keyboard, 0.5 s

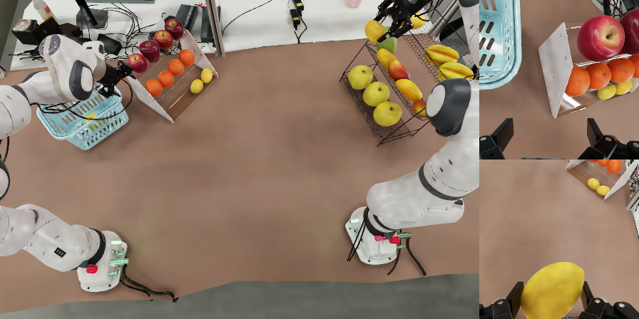R 459 705 783, -52 85 -6, -20 -5 98, 69. L -463 875 699, 18 93 34, 70 -36 61, 89. Camera 1158, -2 92 40, 100 2 0

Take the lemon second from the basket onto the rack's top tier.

R> d69 r3 w15 i5 q5 l12 x40 L> a69 f26 s2 k3 q1 j5
